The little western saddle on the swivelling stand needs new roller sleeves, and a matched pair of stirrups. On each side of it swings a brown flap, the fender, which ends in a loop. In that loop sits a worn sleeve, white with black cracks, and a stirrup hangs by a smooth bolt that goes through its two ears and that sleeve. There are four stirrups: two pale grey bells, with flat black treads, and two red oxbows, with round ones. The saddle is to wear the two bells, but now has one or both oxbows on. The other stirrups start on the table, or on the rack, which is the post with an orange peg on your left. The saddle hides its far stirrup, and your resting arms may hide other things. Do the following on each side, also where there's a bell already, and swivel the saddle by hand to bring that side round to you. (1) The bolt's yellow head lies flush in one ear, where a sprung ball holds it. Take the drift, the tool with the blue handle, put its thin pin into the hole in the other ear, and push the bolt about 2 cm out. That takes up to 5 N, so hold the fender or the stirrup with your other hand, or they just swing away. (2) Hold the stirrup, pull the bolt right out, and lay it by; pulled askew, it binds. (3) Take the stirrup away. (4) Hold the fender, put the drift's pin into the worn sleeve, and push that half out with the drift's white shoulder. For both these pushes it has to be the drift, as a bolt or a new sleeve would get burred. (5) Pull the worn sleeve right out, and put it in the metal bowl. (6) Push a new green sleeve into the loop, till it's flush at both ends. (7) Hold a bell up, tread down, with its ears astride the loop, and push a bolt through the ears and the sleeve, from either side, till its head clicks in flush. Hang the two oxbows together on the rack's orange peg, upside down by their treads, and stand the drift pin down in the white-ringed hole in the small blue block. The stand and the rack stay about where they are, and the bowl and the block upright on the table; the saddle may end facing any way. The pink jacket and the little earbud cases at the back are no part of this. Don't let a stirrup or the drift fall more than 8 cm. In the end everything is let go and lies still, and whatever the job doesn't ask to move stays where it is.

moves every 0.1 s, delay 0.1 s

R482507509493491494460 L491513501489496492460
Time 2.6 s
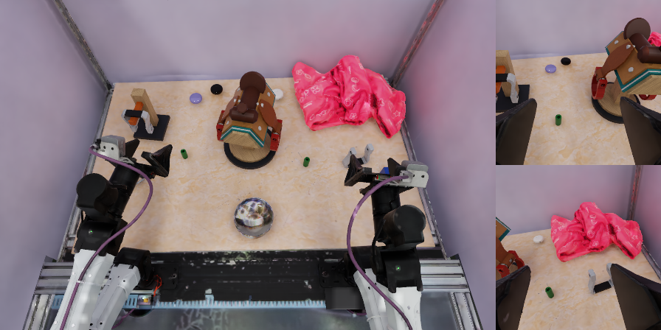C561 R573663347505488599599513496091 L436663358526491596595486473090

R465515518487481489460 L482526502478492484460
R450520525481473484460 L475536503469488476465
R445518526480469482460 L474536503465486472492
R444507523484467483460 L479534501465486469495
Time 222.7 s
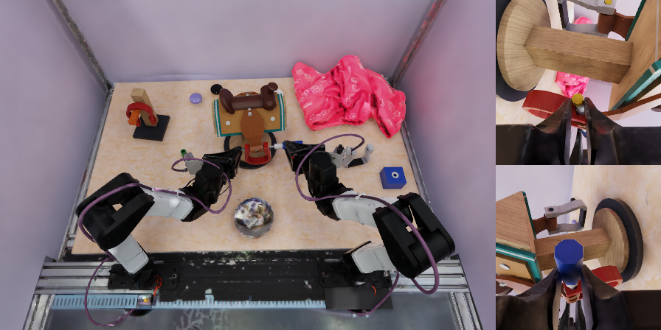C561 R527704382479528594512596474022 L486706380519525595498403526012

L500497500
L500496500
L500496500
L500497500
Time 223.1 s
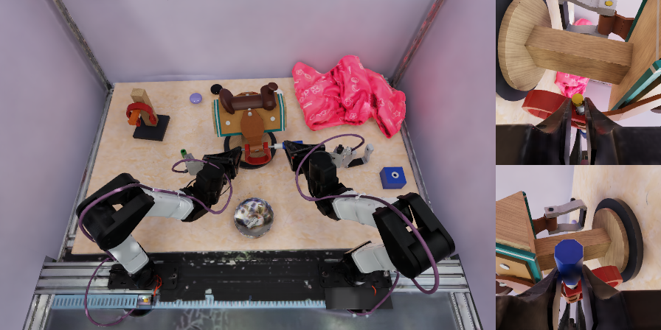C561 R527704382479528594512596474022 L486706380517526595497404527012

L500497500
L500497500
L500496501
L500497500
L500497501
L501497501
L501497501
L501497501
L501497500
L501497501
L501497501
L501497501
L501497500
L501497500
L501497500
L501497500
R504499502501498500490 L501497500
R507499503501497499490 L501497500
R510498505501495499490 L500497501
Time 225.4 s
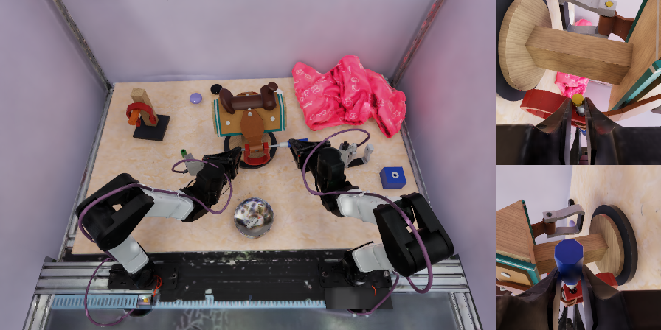C561 R532705384475529592514596474022 L486706380517526595496404527012

R521492503501495499490 L500498500
R517491502502497499490 L501498500
R508489500503497499490 L501498500
R500478483489496496490 L500498501
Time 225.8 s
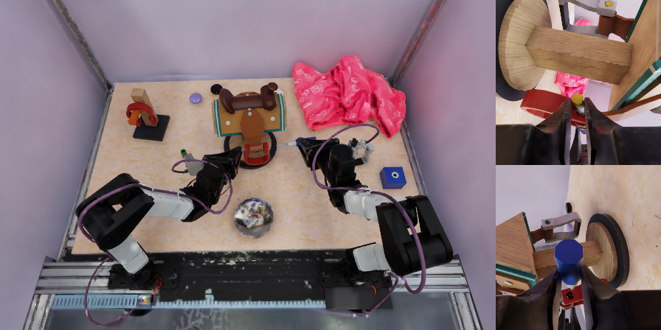C561 R538706386474530592515595473022 L486706380517526595496404527012

R502468468475496493490 L500498500
R504465463464496492490 L500498500
R506476461456496491490 L501498500
R508519462443496489490 L500498500
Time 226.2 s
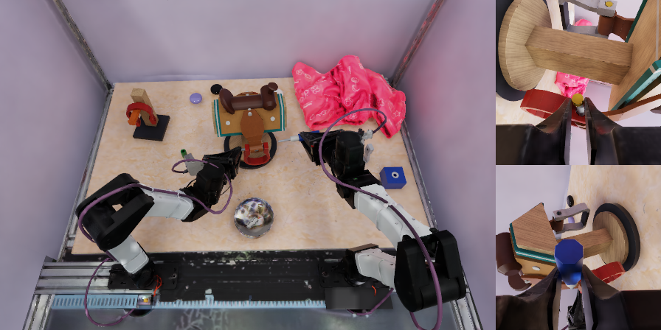C561 R538688382472541587519591463022 L486706380517526595496404527012

R509550460434496488490 L500498500
R512564468433496489490 L500498500
R514565475437497492490 L500498500
R513568484443498495490 L500498500
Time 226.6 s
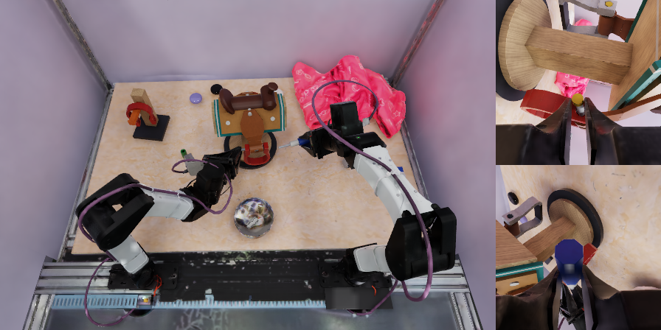C561 R538699380475580554528560425022 L486706380517526595496404527012

R511566492448498497490
R508560499457498499490
R507554503464499500490
R505539497476499500490
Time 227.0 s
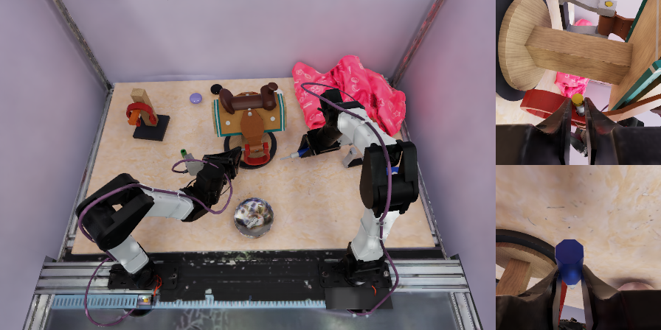C561 R541723384479597510530516406022 L486706380517526595496404527012

R504526492485499500490
R503517488491499501490
R503515490494500501490
R503513490495500500490
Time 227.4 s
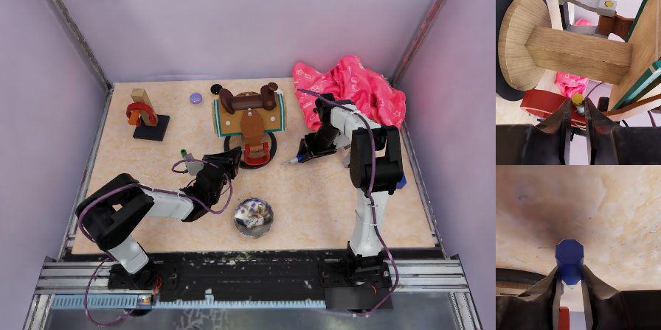C561 R541734386479598498532505405022 L486706380517526595496404527012

R504510489494501500490
R504505487494501500490
R504501488494501500490
R504501487494501500514
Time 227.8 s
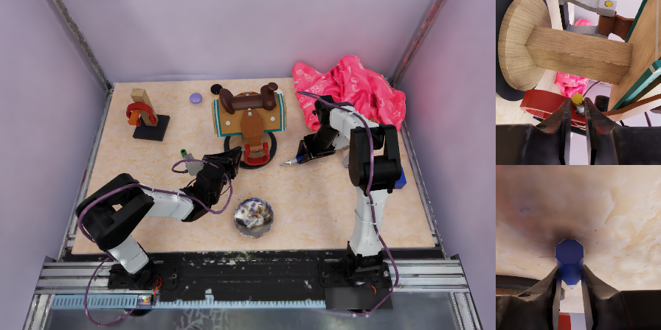C561 R541736387479598498532505405022 L486706380517526595496404527012

R505500486494501500514
R504499486494501500513
R504498487494500499500
R502493489495500499500
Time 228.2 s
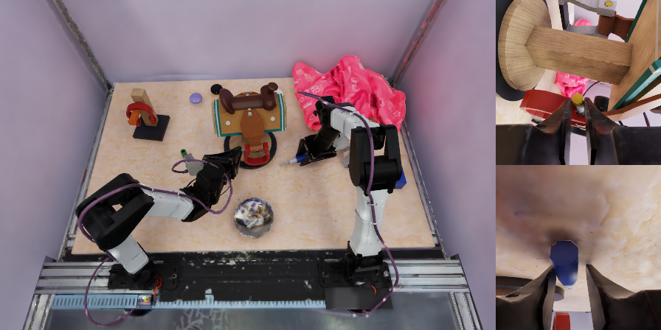C561 R542736386478598497531504405034 L486706380517526595496404527012

R502489490496500499500
R501471490498498498500
R501454489501496498500
R498450483511486494500
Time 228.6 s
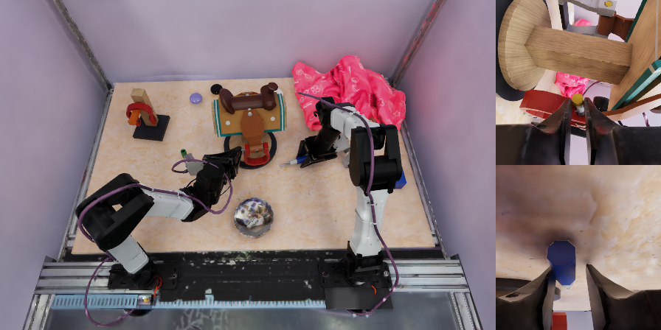C561 R542735383479597492531499405035 L486706380517526595496404527012

R495450478522477490500
R493459472529470486500
R490473469531467483500
R491482477533467482500
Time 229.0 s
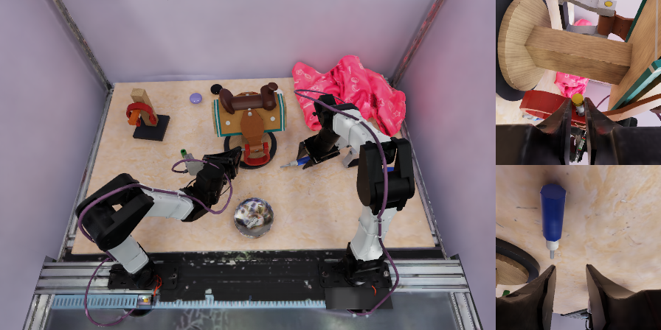C561 R540724375485599506549513414035 L486706380517526595496404526012

R493486484535468481500
R493484489538469481500
R492480492540471481500
R491478495542473481500
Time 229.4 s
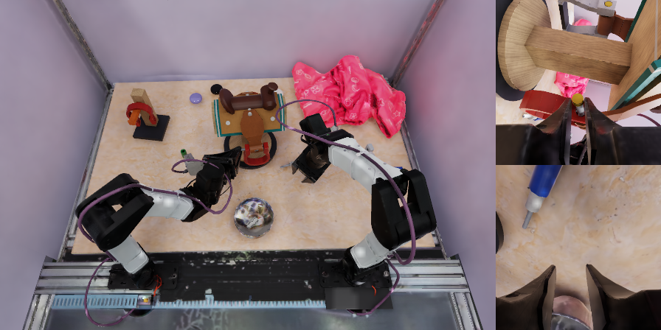C561 R536722362493594534580525446035 L486706380517526595496404526012

R490476497543475481500
R488476499545478481500
R486474500546480481500
R483472505548484482500
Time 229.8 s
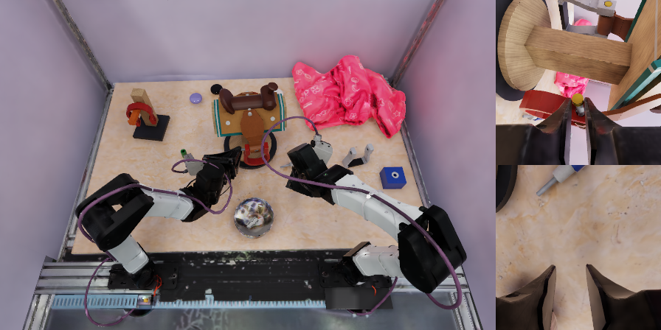C561 R532720355492577563595524482035 L486706380517525595496404526012

R481469509550487484500
R474468524551492487500
R468466536552496489500
R465467556545501495500
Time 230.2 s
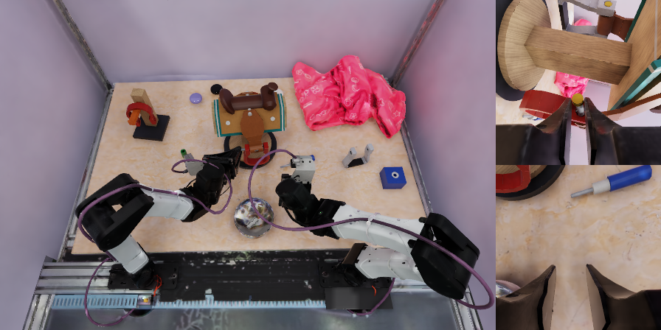C561 R525720354488553584599510508035 L486706380517525595496404526012

R464468569538503500500
R472465557530504505500
R481461541523504508500
R486451526519503512500
